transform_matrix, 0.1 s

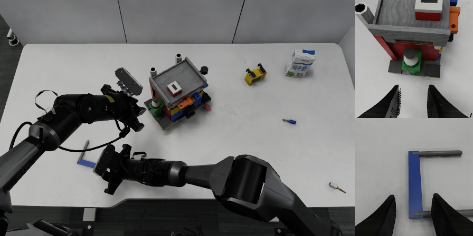R 204 241 32, 21 77 -61, 96 -27 0, 36. L 328 128 184, 44 -41 -80, -75 -66 -7, 26. Camera -14 16 840, 43 1 -90, 2 -100 0
right matrix: 0.166 0.964 0.210 0.204 0.584 -0.267 0.767 0.241 0.795 -0.005 -0.607 0.032; gripper: 0.036
left matrix: 0.503 -0.747 0.435 0.328 -0.631 -0.662 -0.405 0.128 0.590 -0.070 -0.804 0.184; gripper: 0.026

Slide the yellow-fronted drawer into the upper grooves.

right matrix: 0.162 0.965 0.207 0.207 0.588 -0.263 0.765 0.247 0.792 -0.002 -0.610 0.025; gripper: 0.035
left matrix: 0.504 -0.747 0.434 0.328 -0.631 -0.662 -0.405 0.128 0.589 -0.070 -0.805 0.184
